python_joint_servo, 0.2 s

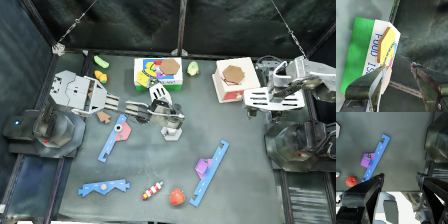R joints -4 -25 15 1 100 87, 3 -247 280, -1 -1 -100, 1 -100 1, 50. L joints 0 32 -3 54 103 132, 178 94 148, 80 47 -37, 24 32 92, 38. Camera -271 19 890, 41 1 -91, 5 -100 1
right.servo_j([-0.069, -0.434, 0.264, 0.016, 1.740, 1.514])
right.gripper.move(0.050)
left.servo_j([0.009, 0.551, -0.053, 0.951, 1.798, 2.305])
left.gripper.move(0.038)

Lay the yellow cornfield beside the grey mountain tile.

right.gripper.move(0.051)
left.servo_j([-0.016, 0.649, -0.039, 1.021, 1.836, 2.312])
left.gripper.move(0.039)
